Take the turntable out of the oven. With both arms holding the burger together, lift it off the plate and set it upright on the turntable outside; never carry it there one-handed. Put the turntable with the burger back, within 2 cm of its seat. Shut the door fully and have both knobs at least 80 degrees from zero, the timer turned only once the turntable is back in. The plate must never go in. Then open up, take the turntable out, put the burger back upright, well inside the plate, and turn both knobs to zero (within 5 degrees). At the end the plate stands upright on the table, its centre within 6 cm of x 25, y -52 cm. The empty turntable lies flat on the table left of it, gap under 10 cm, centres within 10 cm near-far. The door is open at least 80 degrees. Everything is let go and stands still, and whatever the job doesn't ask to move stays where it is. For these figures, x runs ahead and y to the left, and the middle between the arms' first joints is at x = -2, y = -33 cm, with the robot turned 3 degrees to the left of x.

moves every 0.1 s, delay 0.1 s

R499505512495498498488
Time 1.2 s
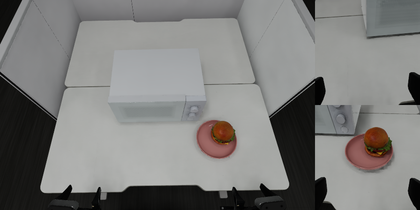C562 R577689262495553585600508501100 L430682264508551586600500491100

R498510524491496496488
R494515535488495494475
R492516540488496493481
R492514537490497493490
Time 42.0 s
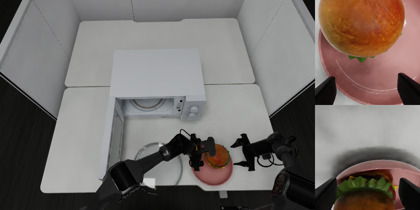C562 R586730304457590494498492400075 L547729304541591499499500400074

R475516499 L523520502
R474510499 L524513503
R476504498499500502500 L521503502501499499500
R479501496497501503500 L516499501501500498500
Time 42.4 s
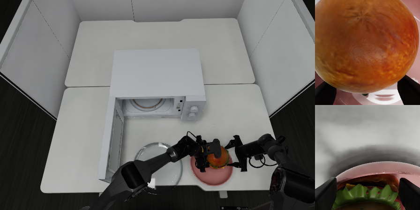C562 R580736304457590494499493400075 L554734304542591499499499400074

R479499491496499505500 L515496499503501497500
R477498489495499506500 L518493497503501495500
R478494490496498506500 L518487498504501494500
R479490491497498506500 L518482498504501494500
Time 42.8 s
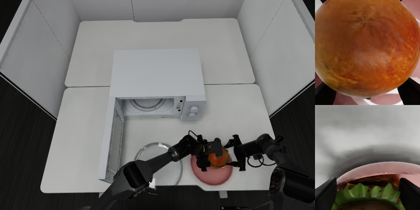C562 R580736305458591495498493400075 L555734304541591499499499400074

R479483491497498506500 L517475497504501494500
R479475490497498506500 L517469497504501494500
R479469490496498506500 L516462496503501494500
R479465490496498506500 L516460495503501494500
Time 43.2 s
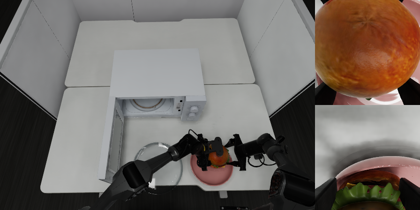C562 R579733305458591496497494400075 L555731305541591499499499400074

R479466490496497506500 L516461494503501494500
R480468490496497506500 L516463494503501494500
R480477490496497506500 L516473494503501494500
R480485490496498506500 L517481494503501494500
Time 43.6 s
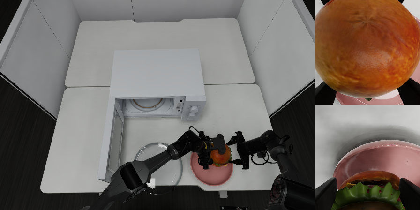C562 R579724305458591496497494400075 L555722305542591499499499400074

R480491490497498506500 L517487495503501495500
R481493491497498505500 L517489495503501495500
R481493491497497505500 L516490495503501495500
R481494491497497506500 L516492495503501495500
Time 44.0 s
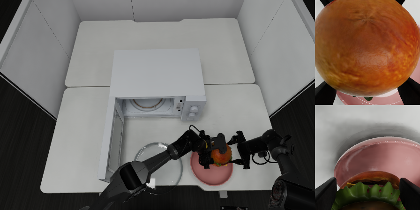C562 R579723305458591496496494400076 L555720305542591499499500400074

R480494491497497506500 L516492495503501495500
R480493491497497506500 L516492495503501495500
R468494488497497506500 L503493493503501495500
R455494485497498506500 L489495490503501495500
R444495482497498506500 L478496489503501495500
R441495483498499506500 L474498491504501495500
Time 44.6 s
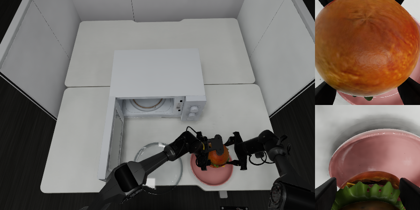C562 R574723303458591494498493400076 L550719303541591499500499400074

R447495486498500505500 L480497493504501495500
R447494486499500505500 L479497494504501495500
R446494485499500505500 L477497493504501495500
R450493486499500506500 L480497494504501495500
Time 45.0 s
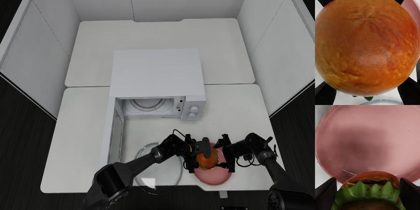C562 R561723301459591494498492400076 L537720301541591499500499400074

R449493486499500506500 L479498494504501496500
R447493486499500506500 L476499494504501496500
R450493487499500505500 L479499494504501496500
R449493486499501505500 L477499494504501496500
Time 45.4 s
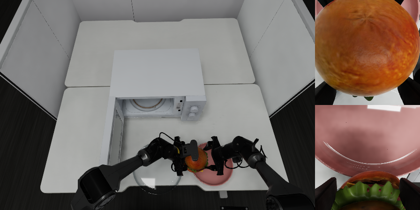C562 R549724299459591494499492400076 L525720298541591499500499400074

R447494486499501505500 L474499494504501497500
R451495487498501505500 L477499495504501497500
R449494487499501505500 L476499495503501497500
R447494488499501505500 L473500494503501497500
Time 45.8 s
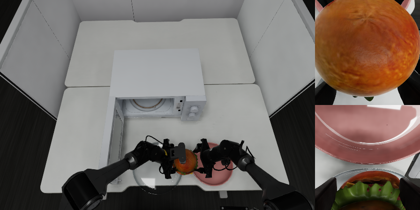C562 R537724296459591494499492400076 L514721296541591499500500400074

R450492490500501505500 L476500495503501497500
R449491491500501505500 L474499496504501498500
R447490491501501505500 L471500495503501498500
R450490492501501505500 L474500496503501498500
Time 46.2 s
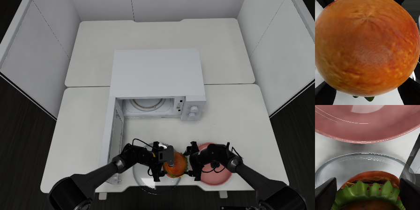C562 R526725293459591492498491400076 L502721293542591499499499400074

R453498493501501505500 L477508496503501498500
R458504494502501505500 L481514497
R465504495502500505500 L488514498
R474504498502501505500 L496515500502501499500
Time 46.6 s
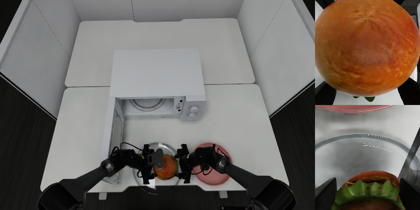C562 R516728291459591492498490400076 L492725291542591499499500400074

R480504499502501505500 L502516501
R483504500502500505500 L505517501500501500500
R484503499502500505500 L505517500
R484500499502500505500 L505515499
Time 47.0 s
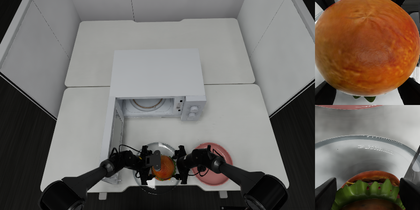C562 R514733291459591492498490400076 L491729291542591500498501400074

R484496499502500505500 L505511500
R484495499502499505500 L505510500
R484496499502499505500 L505510499
R484497499501499505500 L505511499
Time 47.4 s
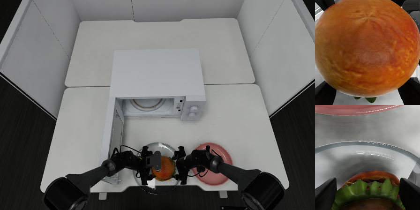C562 R514736291459591492498491400076 L491732291542591500498501400075

R485498499501500505500 L505512499
R485497498501500504500 L505511499
R485496498502500504500 L505509499
R486495498501500503500 L506507499
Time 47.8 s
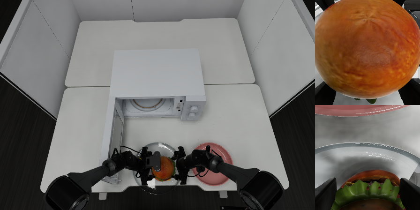C562 R513737291458590492498491400076 L490733291543590500499501400075

R486495498501500503500 L506507499
R486495498501500503500 L506506499
R486496498501500503500 L506506499
R486495498501500503500 L506506499
R486495498501500503500 L506506499
R486496498501500503500 L507506499
R496490498501500502511 L497501499499501501513
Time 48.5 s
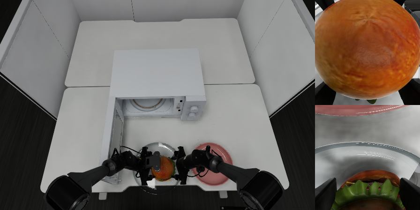C562 R513737291457590492498491400076 L490733291543590500499500400075

R505485499501500501512 L487496499499500503513
R517475499501501501507 L475483499499499507507
R528469498502501501500 L464470500499497511500
R524480492505502501488 L468464504500493508483
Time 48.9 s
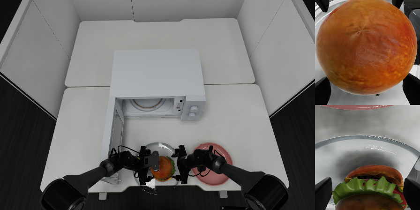C562 R515731292456590495498494400087 L487730291540591501499502400087

R514494486509502501488 L477462509501488504483
R505504483512502502493 L485462512501485500491
R501505485516502503485 L487461514502484498482
R499503486517502503486 L486460514503483497483
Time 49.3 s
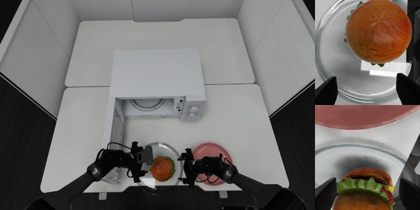C562 R520729288456590504498503400073 L481716294538592508510505401067

R499502486517502502493 L486462513503484497490
R500502486517501502485 L485462513503483497482
R500502485518501502485 L483462513503483496483
R501502486517501501492 L483466512503484497491
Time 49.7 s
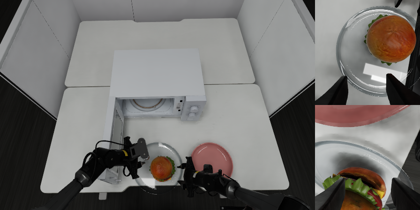C562 R520731282456587520499522402052 L478702298540590518527507404042

R501502486518501500484 L481467512503483497484
R502502485519500498484 L478466512503481497484
R503502488516501498491 L480472510502483497491
R502504488517500496492 L476472510502482497486
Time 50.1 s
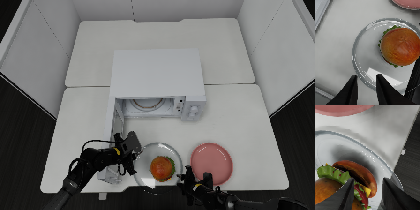C562 R519732276456582536501541409033 L473691301541587529544510411023

R499506486518499495493 L473471510502480496486
R500505490515500495500 L477478509502484497493
R499505490517500495500 L475478509502482497492
R496506486519500494500 L470478509502479497493
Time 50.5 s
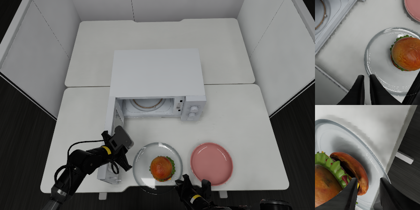C562 R517734271459577549506556417026 L467681303539584539560509420004

R491507482522499494500 L464477509502475496500
R487505481524500495500 L461479509502474496500
R486505480525500496500 L460484508501474496500
R486505478525500497500 L459488507501474496500
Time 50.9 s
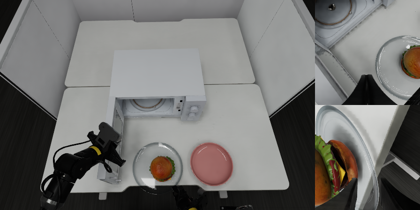C562 R513738264464567564515572433026 L457674306532581549578507437000

R488506489520500499500 L458493507500474497500
R490507499516501500500 L459496506500474497500
R494504505510501500500 L470499505499482498500
R497500504505501501500 L473503504499484499500
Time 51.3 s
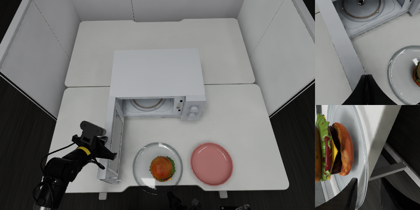C562 R508743260465554576518584449026 L445671307522579557592503460000

R500497502 L475506504499485499500
R500496502 L475507503498485499500
R501496502 L478507503499487500500
R501496502 L481507503499489500500
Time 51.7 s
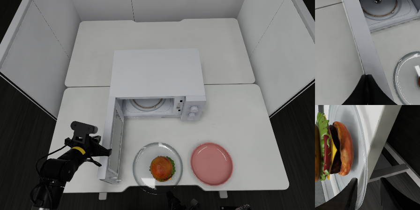C562 R507743260465553577518585450026 L439672308515580558596501474000

R501497502 L483507503499491501500
R501498501 L484507504499491501500
L485506504500492501500
L485507504500492500500
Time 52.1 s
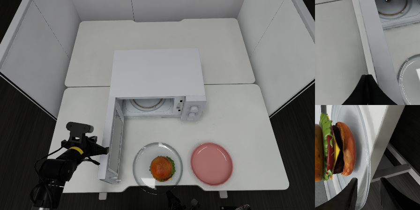C562 R507742260465552578517585451026 L436673308511580558598500482000

L486508504499492500500
L489506504499494500500
L492505503500496501500
L493505503500497501500
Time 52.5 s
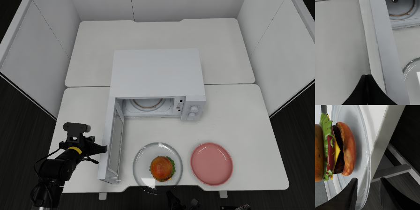C562 R507742261465552578517586451026 L433674309508581559599499487000

L494505503
L494504504
L494503504
L495503503
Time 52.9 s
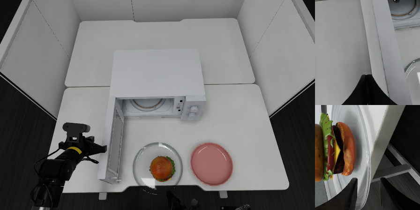C562 R507742261465552578517586451026 L433674309508580559599499488000

L497503502
L498503501
L499502501
hold
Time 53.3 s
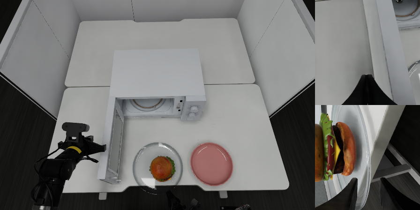C562 R507742261465552578517586451026 L432675309506580559599500489000

hold
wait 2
R497503506
R494507512
R492510516
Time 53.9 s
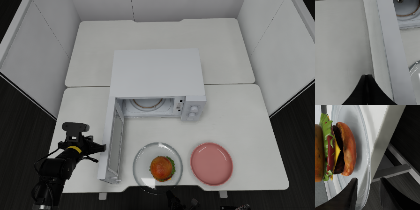C562 R507742261465552578517586451026 L431675309506581559599500490000

R491511517
R493508511
R494504504
R496502500501499500473
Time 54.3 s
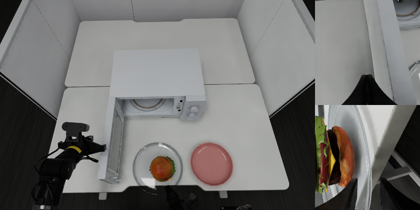C562 R506745266466552578517585451026 L431675309506581559599500490000

R497501500501499500473
R498501500501499500487
R498501499500499500495
R498501499500499500495
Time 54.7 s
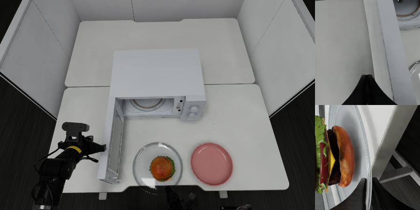C562 R506745267466551579517586451006 L431675309506581559599500490000

R498501499500499500495
R498490499
R497478499
R497467499
R498461499502499500495
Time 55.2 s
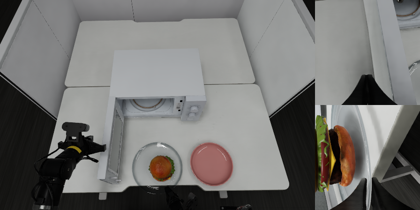C562 R505742267465552578517586451005 L431675309506581559599500490000

R500462500
R500459502504501501496
R501466504505501502496
R501474505505501503496
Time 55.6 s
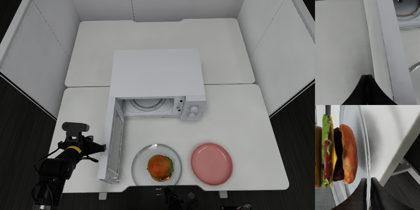C562 R504735265466556576520583448004 L431675309506581559599500490000

R499478506506502505496
R499479506506502505496
R499479507506502505496
R499479507507502505496
